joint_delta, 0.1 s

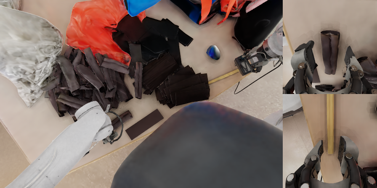R joints -63 10 16 -85 -76 -36 -29, 190 -522 13, 12 41 -90, 96 -28 0, 31. L joints 8 -69 17 -92 -154 17 65, 346 58 21, 0 1 -100, 100 -9 0, 58. Camera 184 15 989, 18 -15 -97, -64 -77 0

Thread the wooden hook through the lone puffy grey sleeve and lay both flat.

R501500500501500498500469 L500500500500500500500459
